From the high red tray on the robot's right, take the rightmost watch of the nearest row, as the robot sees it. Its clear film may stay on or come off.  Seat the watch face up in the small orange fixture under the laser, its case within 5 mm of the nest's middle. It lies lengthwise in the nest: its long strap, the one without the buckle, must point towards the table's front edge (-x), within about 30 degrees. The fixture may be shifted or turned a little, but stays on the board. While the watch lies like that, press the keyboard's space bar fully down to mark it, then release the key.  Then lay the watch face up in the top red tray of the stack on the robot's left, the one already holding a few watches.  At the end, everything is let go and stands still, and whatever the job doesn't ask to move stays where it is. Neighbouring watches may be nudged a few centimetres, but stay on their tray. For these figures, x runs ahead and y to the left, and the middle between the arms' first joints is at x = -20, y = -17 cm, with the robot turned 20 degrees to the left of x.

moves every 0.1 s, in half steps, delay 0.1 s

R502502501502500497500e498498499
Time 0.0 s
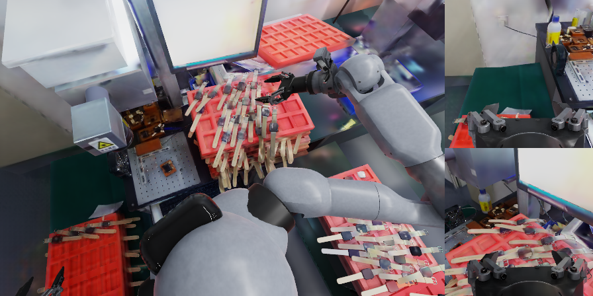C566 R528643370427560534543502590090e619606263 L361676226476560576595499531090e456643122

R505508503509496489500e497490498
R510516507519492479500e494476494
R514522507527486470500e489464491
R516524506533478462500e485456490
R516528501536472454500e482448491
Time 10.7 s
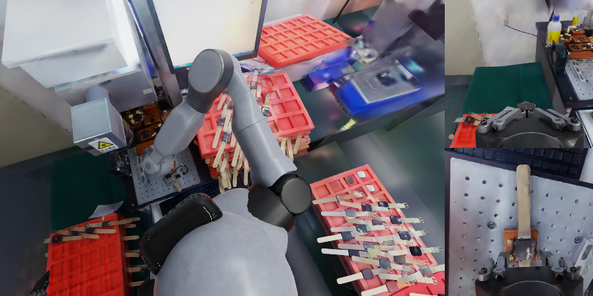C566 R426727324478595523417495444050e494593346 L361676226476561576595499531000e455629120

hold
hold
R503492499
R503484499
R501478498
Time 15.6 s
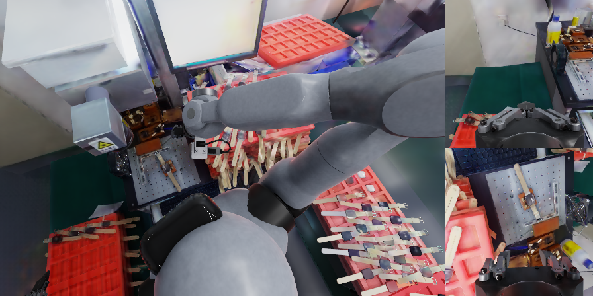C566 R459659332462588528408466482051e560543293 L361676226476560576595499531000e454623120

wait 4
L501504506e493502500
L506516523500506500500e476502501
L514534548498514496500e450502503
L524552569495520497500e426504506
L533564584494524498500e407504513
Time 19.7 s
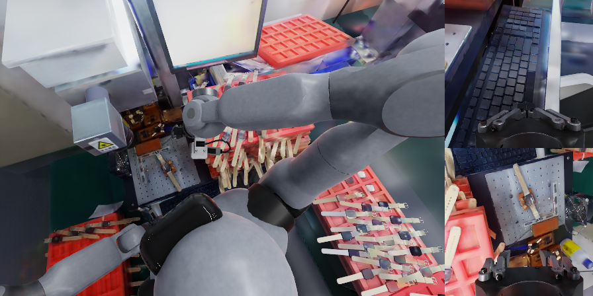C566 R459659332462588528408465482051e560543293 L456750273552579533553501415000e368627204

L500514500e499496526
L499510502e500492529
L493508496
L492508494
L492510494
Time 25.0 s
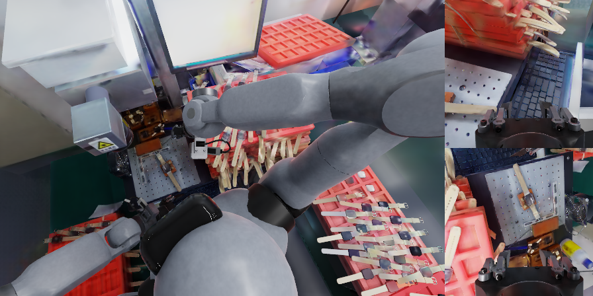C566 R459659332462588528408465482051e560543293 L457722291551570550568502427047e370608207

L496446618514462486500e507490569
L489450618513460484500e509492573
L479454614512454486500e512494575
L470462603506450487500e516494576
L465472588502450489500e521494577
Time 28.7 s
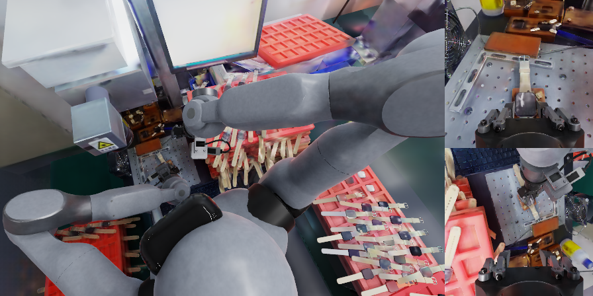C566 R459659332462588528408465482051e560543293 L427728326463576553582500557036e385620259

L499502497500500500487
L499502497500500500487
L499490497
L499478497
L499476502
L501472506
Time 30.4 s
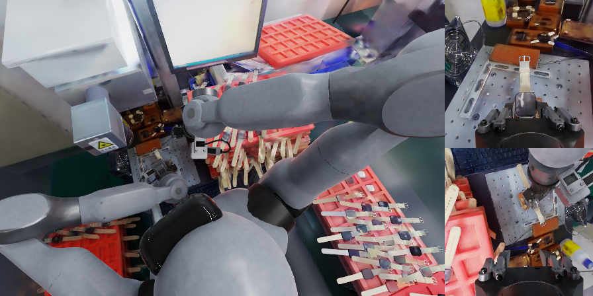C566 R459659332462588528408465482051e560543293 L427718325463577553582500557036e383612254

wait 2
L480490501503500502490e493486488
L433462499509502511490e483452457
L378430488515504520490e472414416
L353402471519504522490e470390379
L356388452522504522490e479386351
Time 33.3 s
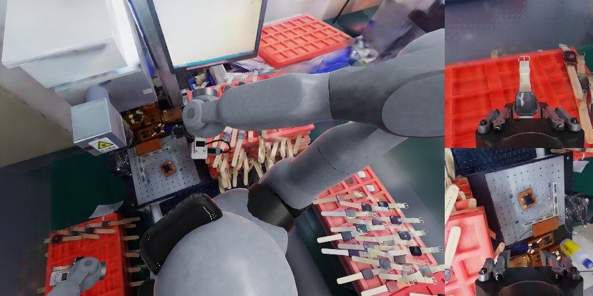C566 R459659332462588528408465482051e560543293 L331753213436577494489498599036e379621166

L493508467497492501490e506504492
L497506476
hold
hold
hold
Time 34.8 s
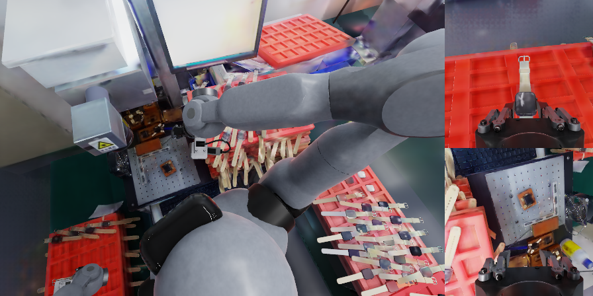C566 R459659332462588528408465482051e560543293 L330762205437577490484500599036e377624170

L500514500
L500518500
L500514500500502500517
L498506499500502500517
L500500500500502500513
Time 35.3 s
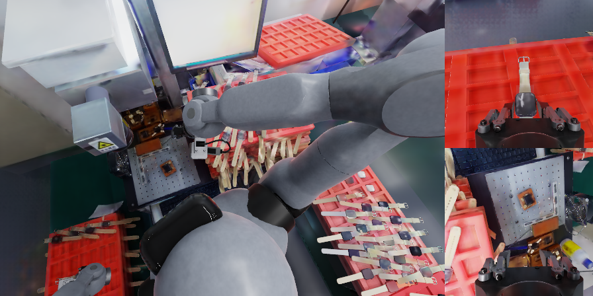C566 R459659332462588528408465482051e560543293 L330765205437577490484500599044e375626173

L500496500
L501486498
L504476498
L506472499
L504472501
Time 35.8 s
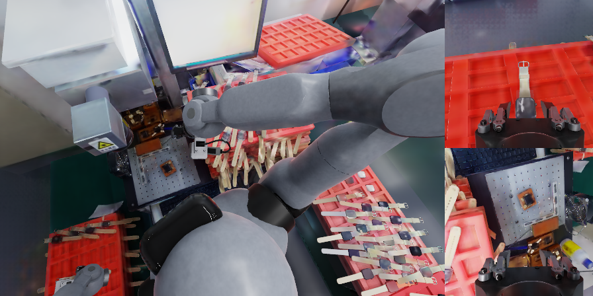C566 R459659332462588528408465482051e560543293 L329761206436576490485500599051e377624169

L504472501
L504472501
L504482501
L506482499
L506476499e524506461
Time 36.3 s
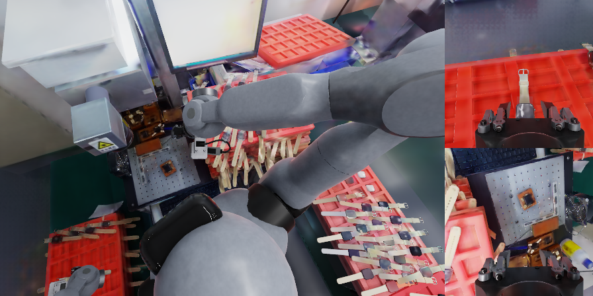C566 R459659332462588528408465482051e560543293 L329754205436576490485500599051e381623161

L504472501
L504472505
L504470505
L502470504
L502480504
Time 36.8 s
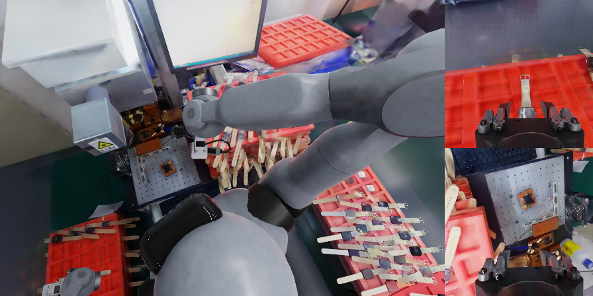C566 R459659332462588528408465482051e560543293 L330748205436577490485501599051e387624153

L501492506
L502498504
hold
hold
hold
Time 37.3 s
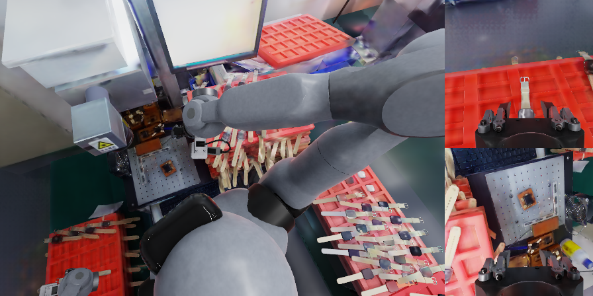C566 R459659332462588528408465482051e560543293 L330746205436577490485500599051e389624151

hold
hold
hold
hold
hold
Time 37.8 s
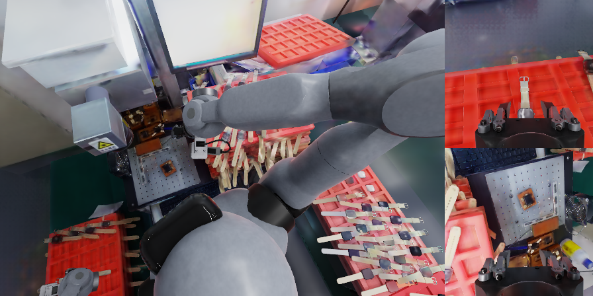C566 R459659332462588528408465482051e560543293 L330746205437577490485500599051e389624151

hold
hold
hold
hold
hold
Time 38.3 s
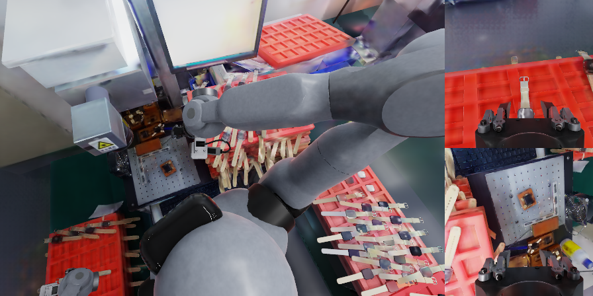C566 R459659332462588528408465482051e560543293 L330746205437577490485500599051e389624151

done
